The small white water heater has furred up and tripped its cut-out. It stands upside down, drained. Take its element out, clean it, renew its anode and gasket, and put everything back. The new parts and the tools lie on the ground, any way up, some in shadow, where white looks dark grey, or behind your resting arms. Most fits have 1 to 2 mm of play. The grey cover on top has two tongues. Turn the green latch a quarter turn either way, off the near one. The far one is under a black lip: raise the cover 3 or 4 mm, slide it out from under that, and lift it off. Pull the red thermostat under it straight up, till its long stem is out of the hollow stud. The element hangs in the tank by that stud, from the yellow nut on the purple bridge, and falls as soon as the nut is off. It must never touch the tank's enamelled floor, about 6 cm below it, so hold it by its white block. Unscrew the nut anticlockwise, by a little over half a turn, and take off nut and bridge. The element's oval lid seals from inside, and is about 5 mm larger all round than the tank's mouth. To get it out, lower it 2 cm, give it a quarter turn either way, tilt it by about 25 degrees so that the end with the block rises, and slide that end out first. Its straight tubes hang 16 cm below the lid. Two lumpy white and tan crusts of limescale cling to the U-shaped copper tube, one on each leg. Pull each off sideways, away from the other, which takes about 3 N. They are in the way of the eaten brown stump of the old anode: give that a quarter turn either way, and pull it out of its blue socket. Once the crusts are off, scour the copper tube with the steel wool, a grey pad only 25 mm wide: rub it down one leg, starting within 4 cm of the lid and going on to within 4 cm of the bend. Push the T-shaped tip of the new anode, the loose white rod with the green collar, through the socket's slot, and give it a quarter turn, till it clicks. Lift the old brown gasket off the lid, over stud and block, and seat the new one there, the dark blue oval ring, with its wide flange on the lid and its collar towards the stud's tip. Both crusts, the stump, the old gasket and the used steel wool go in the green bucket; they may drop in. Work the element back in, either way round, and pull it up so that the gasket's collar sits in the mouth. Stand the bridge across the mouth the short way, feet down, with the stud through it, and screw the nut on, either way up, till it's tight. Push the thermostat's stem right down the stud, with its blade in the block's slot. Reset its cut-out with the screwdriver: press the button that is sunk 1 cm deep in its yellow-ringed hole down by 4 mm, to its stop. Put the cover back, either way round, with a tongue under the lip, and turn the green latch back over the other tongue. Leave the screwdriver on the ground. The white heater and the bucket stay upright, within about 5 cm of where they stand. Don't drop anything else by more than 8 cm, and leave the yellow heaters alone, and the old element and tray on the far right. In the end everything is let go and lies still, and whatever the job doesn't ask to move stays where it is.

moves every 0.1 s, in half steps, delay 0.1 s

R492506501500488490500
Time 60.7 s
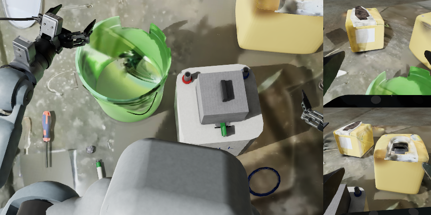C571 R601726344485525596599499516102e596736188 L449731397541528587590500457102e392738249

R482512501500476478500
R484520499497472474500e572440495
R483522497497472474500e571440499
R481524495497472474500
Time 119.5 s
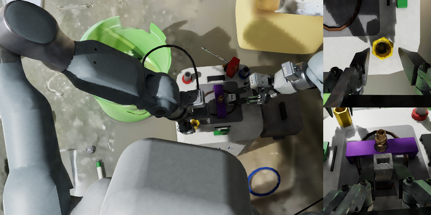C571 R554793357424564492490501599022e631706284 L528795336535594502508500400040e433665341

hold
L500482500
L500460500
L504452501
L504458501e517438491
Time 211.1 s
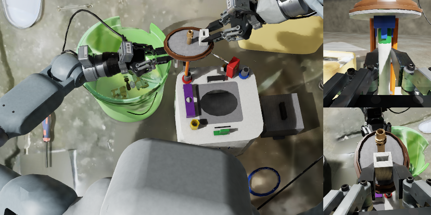C571 R526721372423563491491503600022e622652298 L514739370598484510509499400017e389724292

R502506510 L499500506
R500504502
R500504502
R500504502
R500504502
R500504502
R500504502
R500504502
hold
L502502500
L502504500
L502508500
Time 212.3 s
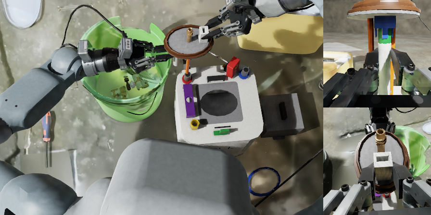C571 R526722374424563489488503599022e619653301 L514740371598484507507499400017e391725294

L500510498
L500512498
L500516498
L500518498
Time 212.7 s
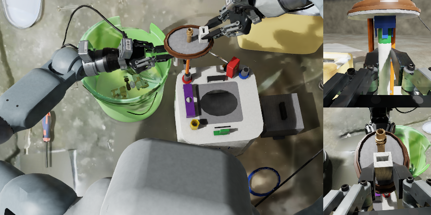C571 R526722374424564489488503599022e619653301 L514740372598483506506500400017e392726295

L500520498
L500518498
L500516498
L498514498
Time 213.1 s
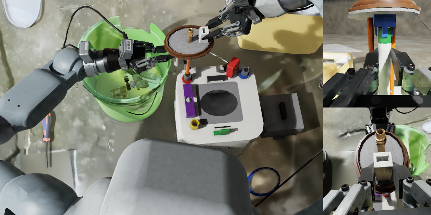C571 R527722374424564489488503599022e619653301 L514741372598482506506500400017e393726295

L498514498
L498514498
L498514498
L498514498
L498514498
L498514498
L498512498
L498510498
L498510498
L498510498
L498510498
L498510498
L498510498
L498510498
L498510498
L498510500
L498510500
L498508498
L498508498
L498508500
L498510500
L498510500
L498508500
L498508500
L498510500
L498510500
L498508500
L498508500
L498510498
L498510498
L498508500
L498508500
L498510498
L498510498498500502523
L498508500498500502523
L498508500498500502519
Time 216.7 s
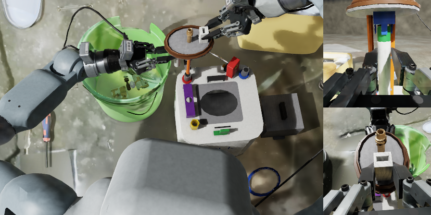C571 R526720374423563489488502599022e619653301 L514744371598484506506499400033e393727295

R503514493 L498494502500498500505
R503514493 L498494502
R501510494 L500494502
R501508496 L502492502
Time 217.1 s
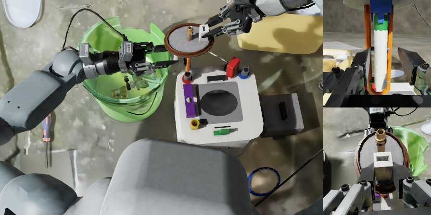C571 R526721374423563489488503599022e619653301 L514744371598484507507499400038e392726294

R501508496 L476486501
R499508496 L451480499
R499506496 L460484503
R499506496 L468484502
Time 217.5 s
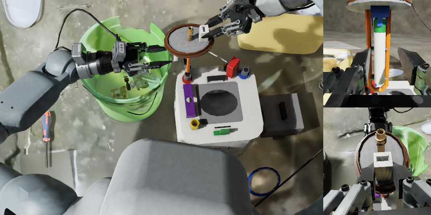C571 R526721374423563489488503599022e619653301 L508743371599485507507499400038e389724292

R501506496 L465482498
R501506496 L462482501
R500504498 L470482504
R500504498 L478486502
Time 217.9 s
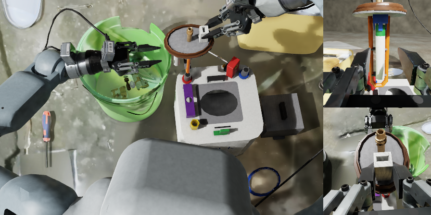C571 R526721374424564489488503599022e619653301 L502742370599484507506498400038e387721291

R500504498 L482486503
R500504498 L482488503
R500504498 L482488503
R500504498 L484488503e499502492
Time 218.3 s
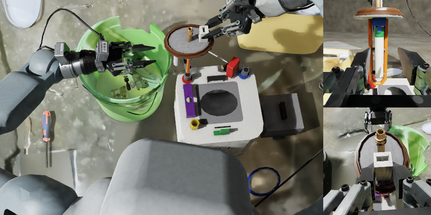C571 R526721374424564489488503599022e619653301 L498741369599484506506498400038e385720289

L485488505e499504492
L487488505
L493490503
L497490505
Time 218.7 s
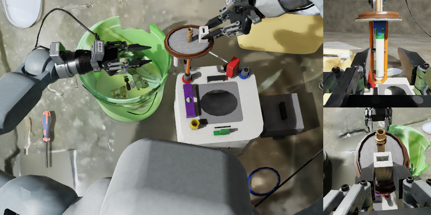C571 R526722374424564489488503599022e619653301 L496740369599484507506499400038e385720288

L499490504
L499490504
L499490504
L499490504
L500492502
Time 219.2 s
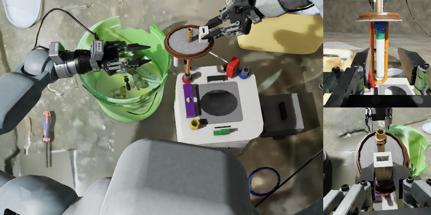C571 R526722374424564489488503599022e619653301 L496740370598484507507499400038e384720288

L500494502
L500496502
hold
L500496502
L500496502
hold
R522514486500512502490
R543526471502526502490
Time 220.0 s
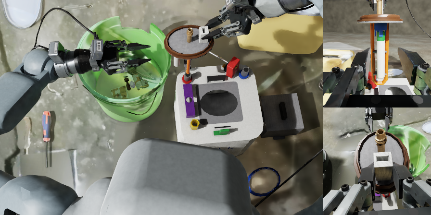C571 R527723374423563492491503600022e621653298 L496739370598484507507499400038e384720288

R541520470500520502490
R532516465500518502490
R538522464500526502490
R542522466500522502490
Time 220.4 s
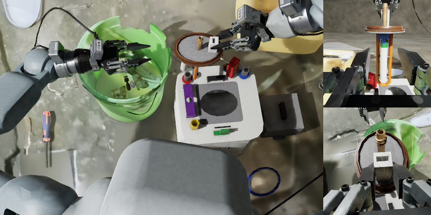C571 R537728368423563507510502599022e632656285 L496739370598484507507499400038e384720288

R535522461500522502490e548532422
R541522460502528502490e551540405
R536518465500522502490
R529520460500520502490
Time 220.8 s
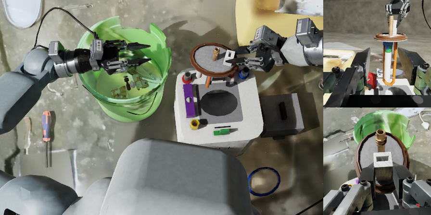C571 R545734361425563520527502596022e641662268 L496739370598484507507499400038e384720288

R538520462502528502490
R534520465500524502490
R524528465500520502490
R529538468502524502490
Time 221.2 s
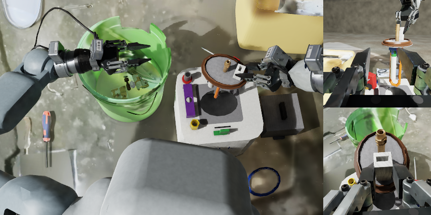C571 R552738356429562534543500590022e645667253 L496739370598484507507499400038e384720288

R521532474500518502490
R501542484500508502490
R495556497502506500490
R499570492498506500490
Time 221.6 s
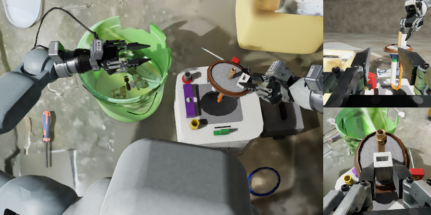C571 R555748353433561542552499585022e646671247 L496739370598484507507499400038e384720288

R495570493498504500490e501520516
R497574496498506500490e499524518
R500568498498508502490
R500568498
